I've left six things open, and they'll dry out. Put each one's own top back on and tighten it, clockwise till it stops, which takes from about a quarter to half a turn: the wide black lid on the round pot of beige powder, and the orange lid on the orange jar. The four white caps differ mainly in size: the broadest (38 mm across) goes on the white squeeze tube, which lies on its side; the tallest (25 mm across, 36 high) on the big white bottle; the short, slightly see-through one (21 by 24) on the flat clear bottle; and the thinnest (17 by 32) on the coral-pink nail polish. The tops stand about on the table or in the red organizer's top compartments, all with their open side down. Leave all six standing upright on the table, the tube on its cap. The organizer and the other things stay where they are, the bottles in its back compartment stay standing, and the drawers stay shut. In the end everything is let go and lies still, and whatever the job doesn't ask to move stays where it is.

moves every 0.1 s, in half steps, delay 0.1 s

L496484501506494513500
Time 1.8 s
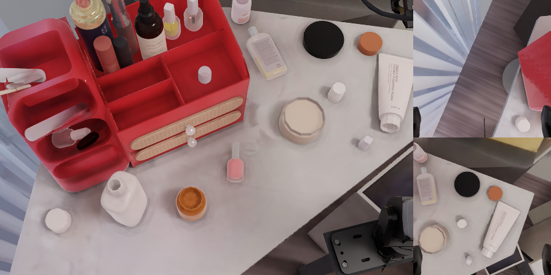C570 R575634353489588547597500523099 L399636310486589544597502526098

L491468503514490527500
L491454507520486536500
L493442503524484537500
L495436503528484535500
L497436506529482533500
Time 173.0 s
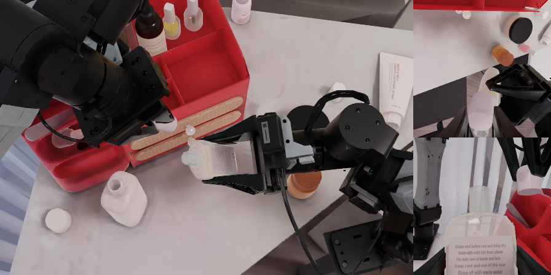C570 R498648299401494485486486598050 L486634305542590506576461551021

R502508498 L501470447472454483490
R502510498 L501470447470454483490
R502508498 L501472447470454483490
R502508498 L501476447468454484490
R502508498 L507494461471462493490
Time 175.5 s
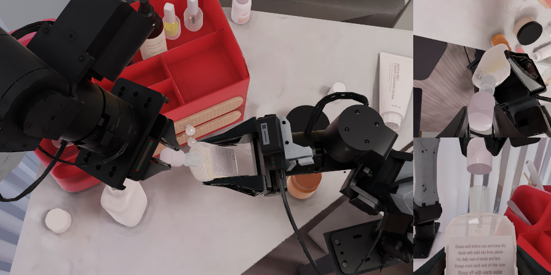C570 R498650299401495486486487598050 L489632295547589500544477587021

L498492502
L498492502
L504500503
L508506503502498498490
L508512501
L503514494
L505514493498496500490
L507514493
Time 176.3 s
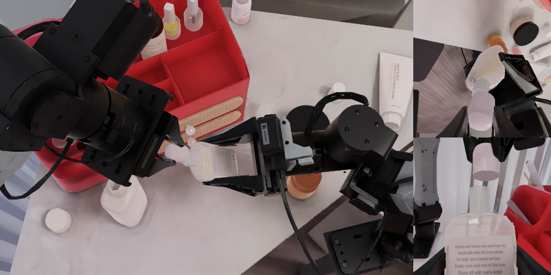C570 R498650299401495486486487598050 L490634297548588502543475587021

L508516491
L505516493
L503512494
L503508494
L501506496
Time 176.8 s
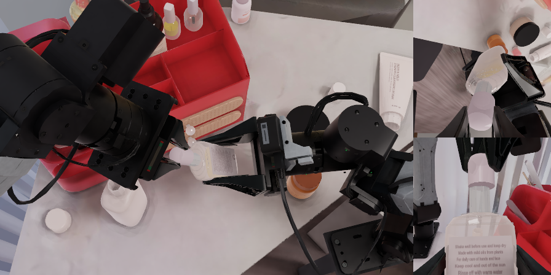C570 R498650299401495486487487598050 L491636296548588502542475587021

L501504496
L501504496
L501504496
L501504496
L501504496
L501504496
L501502496
hold
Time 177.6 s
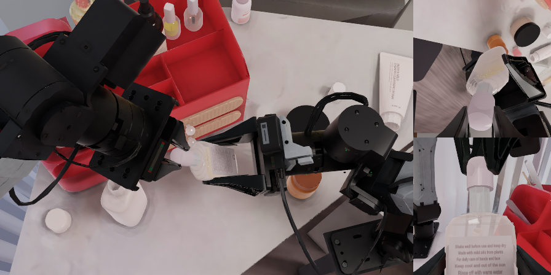C570 R498650299401495486487487598050 L492636296548588502542475587021

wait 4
L502508498
L506512501
L508516501
L508516501
L508516501498502500490
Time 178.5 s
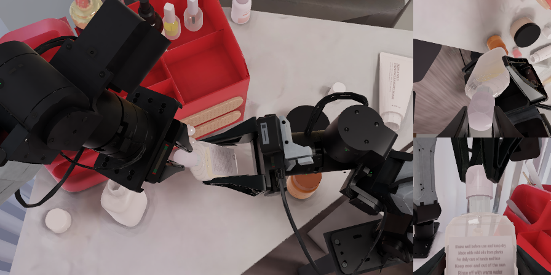C570 R498650299401495486487487598050 L493638297548588502542475587021

L506514501
L504508499
hold
hold
hold
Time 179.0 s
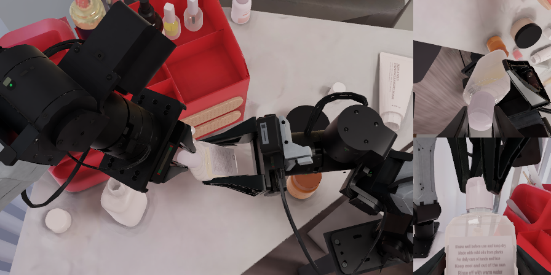C570 R498650299401495486487487598050 L493640297548588502542475587021

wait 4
L502502500500502502525
L500502500500500502525
L502502500500500502519
hold
hold
L499502504
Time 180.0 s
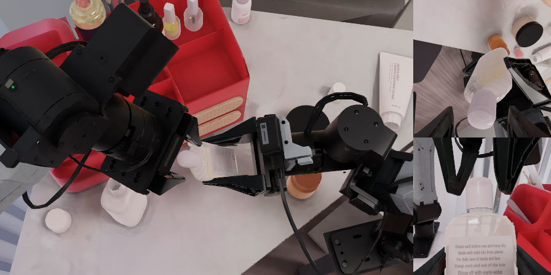C570 R498650299401495486487487598050 L494640296548588502543475587045

L503506505511494494500
L508510503524488488500
L499508496522488490500
L487496492513488496500
L488494500506492499500
L493498505
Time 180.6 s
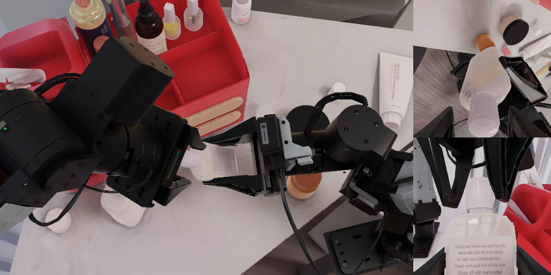C570 R498650299401495486487487598050 L495641296553584513537463585045

L495498503
L497496504
L497496504
L497496504
L497496504
L497496504
L497496504
L498496502
L498496502
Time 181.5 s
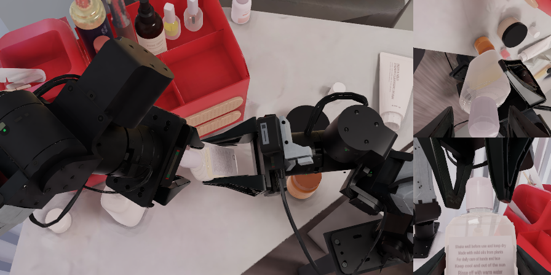C570 R498650299401495486487487598050 L495642296552584514537463585045

hold
L498496500500498500460
L498496500500498500460
L498496500500500500479
L498498500500500500480
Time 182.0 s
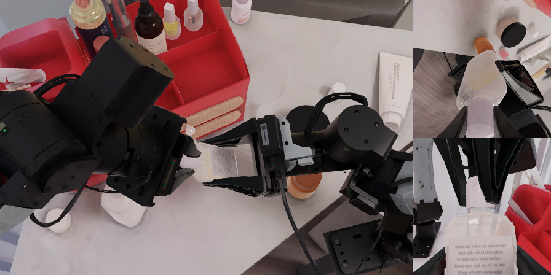C570 R498650299401495485486487598050 L495641297552584514537463585020

L498498500500500500481
L498498500500500500480
L500502500
L504508503
L505512505
L507516505
L507516505515524507490
L507516505530550513490
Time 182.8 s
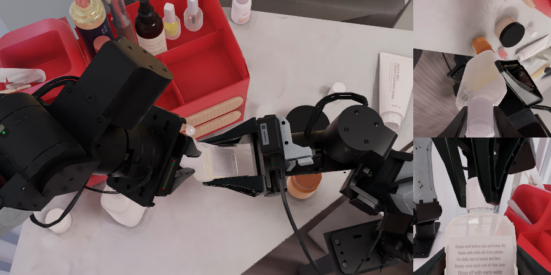C570 R498650299401495486486487598050 L495642297553583515537461584020

L508516503541570519490
L508516503549582521490
L508516503553588523490
L508516503555592524490
L508514503555594524490
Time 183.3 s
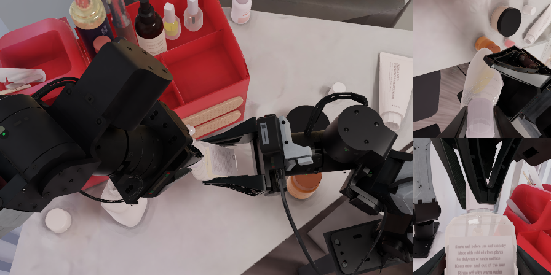C570 R498650299401495486487487598050 L495642297552584516568448551020

L506514503555594524490
L506514503555594524490
L506512503555594524490
L506512503555594524490
L506510503557594522490
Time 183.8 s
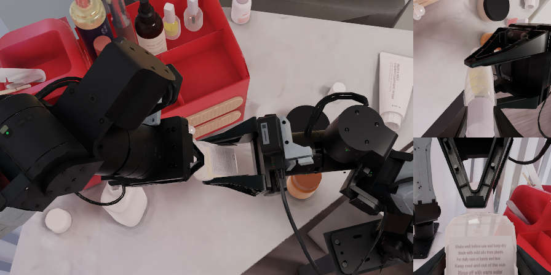C570 R498650299401495486487487598050 L496642297551585516586450490020

L506510503540568517490
L506510503524544512490
L506510503513524506490
L506510501505514505490
L506510501503510505490
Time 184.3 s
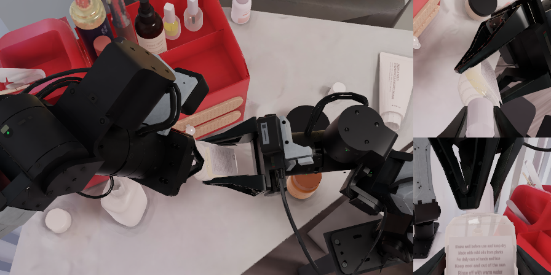C570 R498650299401495486487487598050 L495643297550585517580462454020

L506510501502508502490
L506510501502508502490
L506510501502508502490
L506510501500506502490
L506510501500506502490
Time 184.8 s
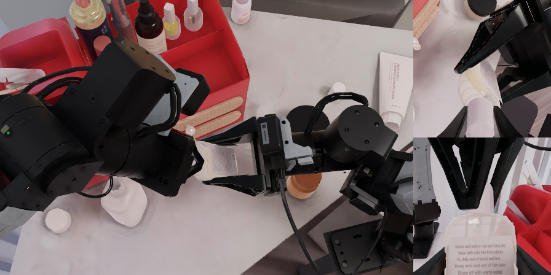C570 R498650299401495486487487598050 L495643297550585517580462453020

L506510501500506502490
L506510501500506502490
L506510501500506502490
L508512503
L510516504
L508516503523536510490
L508514503542568515490
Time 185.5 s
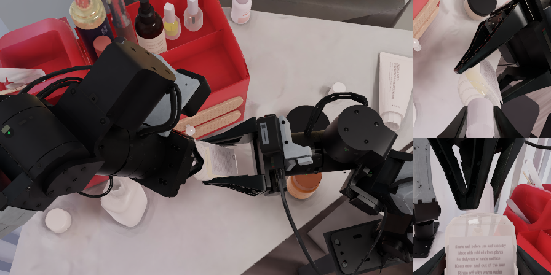C570 R498650299401495486487488598050 L495643297550585517579464450020

R500496498 L508512501559596522490
R500494498 L510508502567612524490
R501494496 L510510500552586519490
R501494496 L511508498532558514490
R501496492496496501490 L509510495519538509490
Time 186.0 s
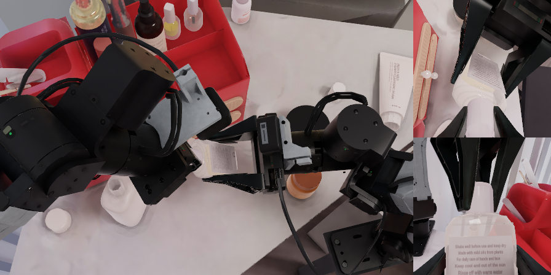C570 R498650301401495489490483598050 L495644298549585521551491415020

R502496488490492500490 L509510493513532506490
R500496486490490500490 L510510491511530506490
R500496486488490500490 L510510491509528506490
R500496486488490500490 L510510491509528506490
R503496484488490500490 L510510490507528505490
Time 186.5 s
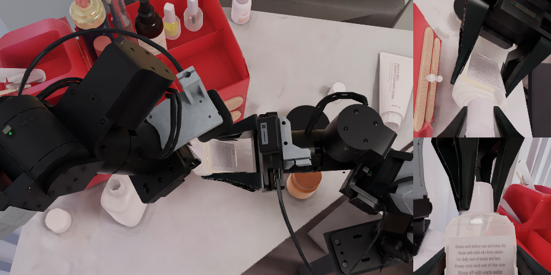C570 R498650301401495490491482598050 L495643298549585521549493413020

R503496484488490500490 L510510490507526505490
R502496486488490500490 L510510490507526505490
R503496484488490500490 L510510491507526505490
R503496484488490500490 L510510491507526505490
R503496484488490500490 L510510491507526505490
R503496484488490500490 L512512492509524506490
R502498486488490500490 L512512492509522506490
R502496486488490500490 L512512492496500499490
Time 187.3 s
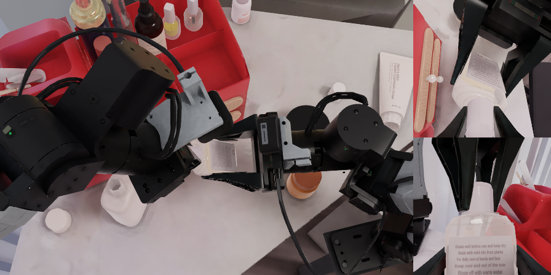C570 R498650301401495490491483598050 L495643298549585521548494412020

R500498486490490500490 L510512491483478495490
R500498486492492501490 L510512491469460491490
R501498492494496501490 L509512495460442485490
R500496498 L510512502466450488490
R499496504506504503490 L509512508471458491490
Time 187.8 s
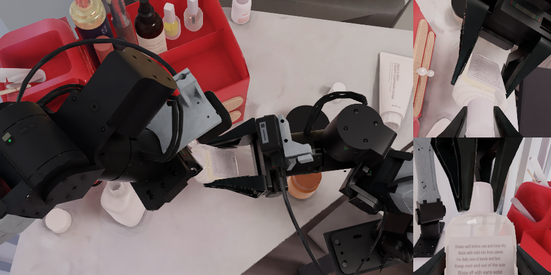C570 R498651298402496482482492598050 L495644295550585519558484420020

R498494512510510504490 L508512514494490499490
R498494514511512504490 L507510515513518506490
R498494514511512504490 L507510515531542511490
R498494512511510504490 L507510515542562517490
R499494508506508503490 L507512509549578521490
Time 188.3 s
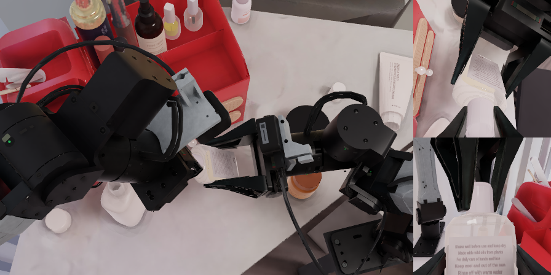C570 R498650299401495484485489598050 L495644296550585520554488417020

R499496504 L509512506555590524490
L510512502543574520490
L510512502528552513490
L510512502515532509490
L510512500511524508490
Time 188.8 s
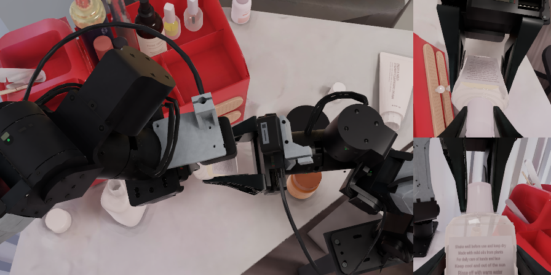C570 R498650300401495487487486598050 L495643297550584522525510404020

L510512500509522506490
R501498496 L510512500507520505490
R501498496 L510512500507520505490
R501498496 L510514500507520505490
R501498496 L510514500507518505490
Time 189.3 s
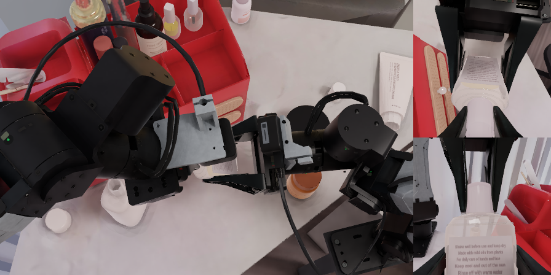C570 R498650300401495487488486598050 L495643297550584522523512403020

R501498496 L509514497505518505490
R501498496 L509514497505518505490
L508514499505518505490
L508514499505516505490
L508514499505516507490
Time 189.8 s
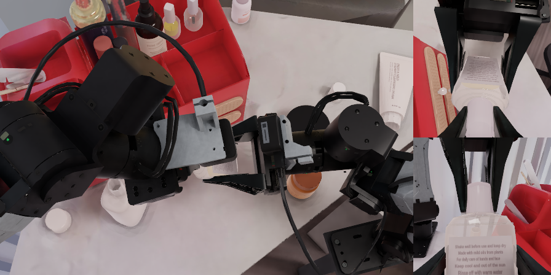C570 R498650300401495487488487598050 L495643297550584522522512403020

L504508499501510504490
L500500500497504504490
R498500498500498500540
R500500500502500500540 L502500502502506502490
R499502504504502501535 L501500504502506502490
R497510516509508497506 L500490502
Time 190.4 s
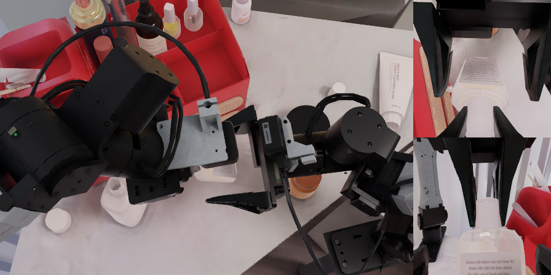C570 R498648297402493483483492598089 L495645297549585520519512403020

R497514520513510496500 L500488502
R496516522513510496500 L500488502
R496516522515510496500 L500488502
R496516524515512496500 L500488502499494496490
R518510527515512496500 L471496501499494496490
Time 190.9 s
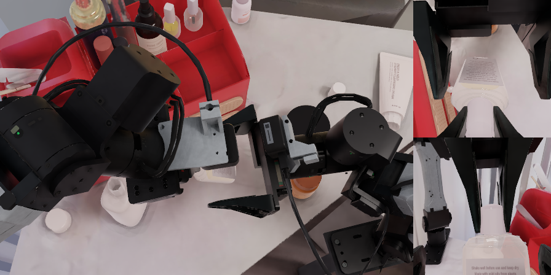C570 R499648296402492481482493598092 L495645297549585519517512402020

R541504531515512496500 L443506498499496496490
R538504529514512498500 L446504495
R520516524515510496500 L446504481500502498490
R504534523510510491500 L443514466498506502490
R499540530510514491500 L443520466495504503490
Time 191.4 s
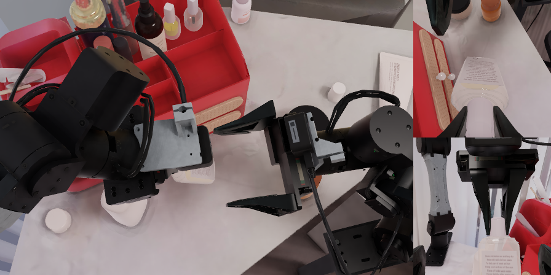C570 R504643295403490479480490597092 L485650296546587518517511402020

R499536532510514491500 L472520453496510511490
R499536532510516491500 L499522435495514519490
R499536532509516493500 L506522440495512519490
R498536534510516491500 L501530445498508524490
R498536534510516491500 L495542446497504528490
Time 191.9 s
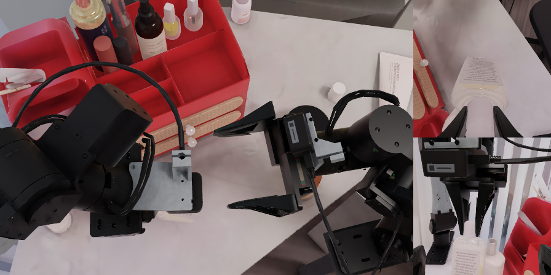C570 R504643295403490478479490597092 L484655285537592510504509401020

R498536534510516491500 L494548442497504530490
R496536534509516493500 L490550441497502530490
R498536534509516493500 L488550441499502530490
R498536534509516493500 L486554437499502530490
R499538532510516491500 L488536461501496520490
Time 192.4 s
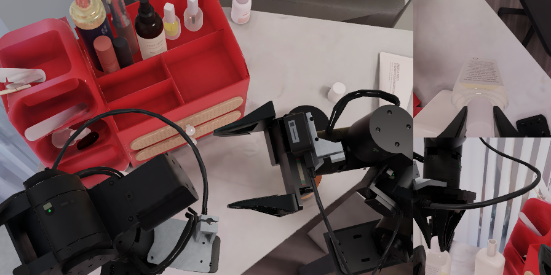C570 R504643295403489478479491597092 L484665270519598505489507401020

R499538532510516491500 L495546479498492526490
R498538534512516492500 L504552489497492530490
R496538534510516491500 L506556489497494532490
R496538534510516491500 L499550494498494522490
R498538534512516492500 L494540501502492513490
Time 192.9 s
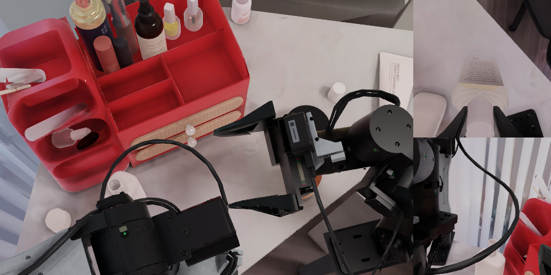C570 R504643295403489478479491597092 L485675265502600501486501401020

R498538534512516492500 L495534503503492507490
R496538534512516492500 L497530504501492504490
R496538534512518492500 L495526503501492504490
R496538534510518491500 L496524501501494504490
R496536534510518491500 L498522502501494504490
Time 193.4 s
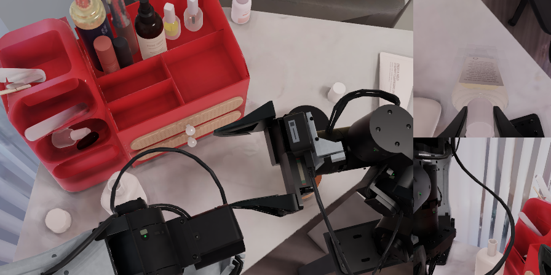C570 R504643295403490478479491597092 L485680265500600501486501401020

R496536534510518491500 L497520504501494504490
R496536534512518492500 L497520504501494504490
R496536534511518494500 L496516501501494504490
R496536534511518494500 L496512501502494502490
R496534534511518494500 L495506503502492502490
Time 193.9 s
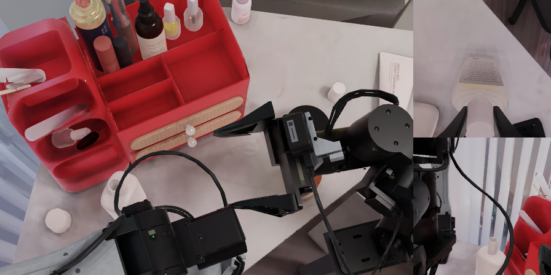C570 R504643295403490478479491597092 L485683265499600500486500401020

R496534534511518494500 L497504504502492502490
R496534534511518494500 L497504504502494502490
R498534534511518494500 L497504504502494502490
R498534534511518494500 L495504503502494502490
R496534534511518494500 L498504502502494502490
R496536534511518494500 L495504503502494502490
R496534534511518494500 L497504504502494502490
R498534534511518494500 L497504504502494502490
R498534534511518494500 L497504504502492502490
R496536534512518492500 L498504502502494502490
R496536534512518492500 L497504504502494502490
R500500500500500500500 L500500500500500500490
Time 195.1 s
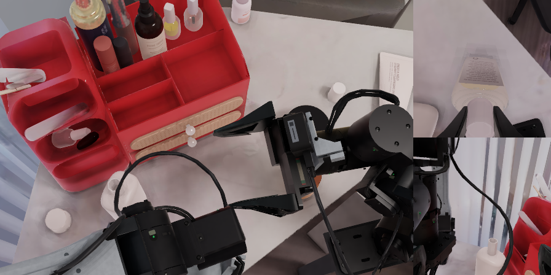C570 R504643295403490478479492597092 L485684265499600500486500401020

hold
R499504506
R495512515507508497500
R494514521511510498500
R494514523513512498500
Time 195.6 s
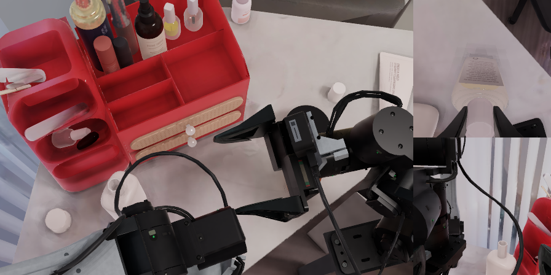C570 R505642293404489474474497597092 L485684265499600500486500401020

R494516523513512498500
R494514525513514498500
R494514525513514498500
R494514525513514498500
R492516525513514498500 L500500498500500500490
